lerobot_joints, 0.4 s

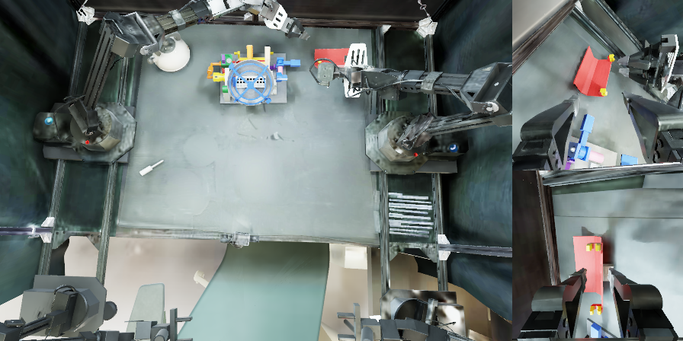R joints -35 -15 60 -55 34 8, 234 -304 73, 59 3 -81, -81 -3 -59, 26. L joints 37 44 -28 -60 39 30, 306 -148 130, -5 -86 -51, -71 -33 62, 54. Camera -291 -28 1016, 18 0 -98, 4 -100 0
{"right_j1.pos": -34.6, "right_j2.pos": -14.7, "right_j3.pos": 59.6, "right_j4.pos": -55.2, "right_j5.pos": 33.9, "right_j6.pos": 8.1, "right_grip.pos": 40, "left_j1.pos": 37.3, "left_j2.pos": 43.6, "left_j3.pos": -27.7, "left_j4.pos": -59.5, "left_j5.pos": 38.5, "left_j6.pos": 29.5, "left_grip.pos": 84}

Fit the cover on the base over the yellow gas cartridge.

{"right_j1.pos": -34.1, "right_j2.pos": -14.2, "right_j3.pos": 60.1, "right_j4.pos": -55.0, "right_j5.pos": 33.8, "right_j6.pos": 8.4, "right_grip.pos": 39, "left_j1.pos": 37.3, "left_j2.pos": 43.6, "left_j3.pos": -27.7, "left_j4.pos": -59.5, "left_j5.pos": 38.5, "left_j6.pos": 29.5, "left_grip.pos": 84}
